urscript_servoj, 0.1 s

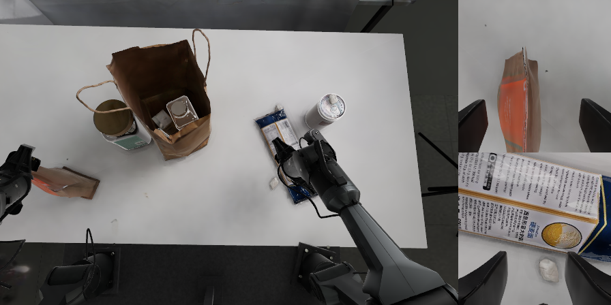R joints 34 95 -54 -3 54 73, 270 -217 75, 4 -3 -100, -81 -59 -1, 46. L joints 3 62 -53 22 65 -71, 228 393 199, 28 37 -89, 92 -38 13, 69. Camera 194 -42 747, 17 -2 -99, 1 -100 2
servoj([0.5895, 1.6503, -0.9404, -0.0553, 0.9418, 1.2781]) # right
rq_move(137) # right
servoj([0.0462, 1.0895, -0.9205, 0.3853, 1.1420, -1.2407]) # left
rq_move(78) # left

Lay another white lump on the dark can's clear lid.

servoj([0.6307, 1.6359, -0.8761, -0.0345, 0.9042, 1.3975]) # right
rq_move(135) # right
